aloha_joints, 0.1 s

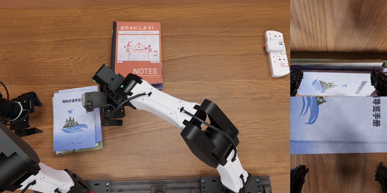R joints 52 124 94 -42 -19 -41, 265 167 74, -4 46 -88, 99 11 2, 89. L joints 39 103 70 -67 15 -56, 241 393 80, 3 -30 -95, 99 12 0, 89. Camera 32 35 897, 32 -1 -95, -3 -100 0
[0.675, 1.796, 1.226, -1.167, 0.255, -0.983, 0.99, 0.899, 2.158, 1.647, -0.736, -0.332, -0.723, 0.99]

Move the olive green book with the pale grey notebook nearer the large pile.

[0.730, 1.934, 1.200, -1.122, 0.367, -0.879, 1.00, 0.902, 2.202, 1.592, -0.652, -0.327, -0.719, 1.00]
